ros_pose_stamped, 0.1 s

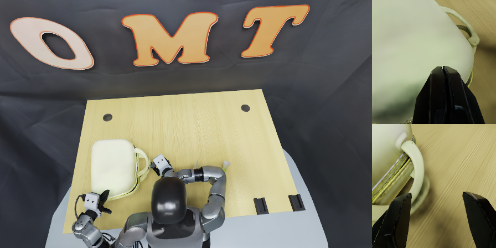R 294 90 161, 73 51 -46, 57 -82 -1, 45. L 142 296 209, 85 -32 -41, -34 -94 4, 0. Camera -84 -29 1156, 50 -3 -86, -5 -100 1
right_pose: {position: {x: 0.2944, y: 0.0898, z: 0.1614}, orientation: {x: -0.815, y: -0.254, z: -0.496, w: 0.159}}
right_gripper: {position: 0.0449}
left_pose: {position: {x: 0.1419, y: 0.2959, z: 0.2090}, orientation: {x: 0.830, y: -0.134, z: 0.530, w: 0.108}}
left_gripper: {position: 0.0000}

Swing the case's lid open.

right_pose: {position: {x: 0.2969, y: 0.1007, z: 0.1541}, orientation: {x: -0.832, y: -0.226, z: -0.487, w: 0.140}}
right_gripper: {position: 0.0445}
left_pose: {position: {x: 0.1355, y: 0.2956, z: 0.1973}, orientation: {x: 0.838, y: -0.140, z: 0.517, w: 0.106}}
